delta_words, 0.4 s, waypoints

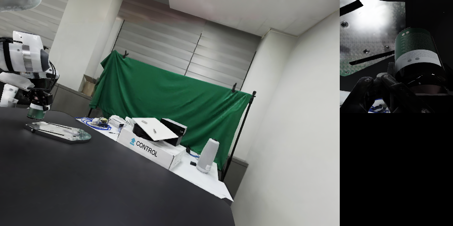R -619 247 703, 4 90 43, -100 2 4, 64. Camera 349, 2 4 100, 93 -37 0

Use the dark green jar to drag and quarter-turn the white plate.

R right 13 down 3 away 45 tipaway 1 cw 21 tipleft 1 close 40
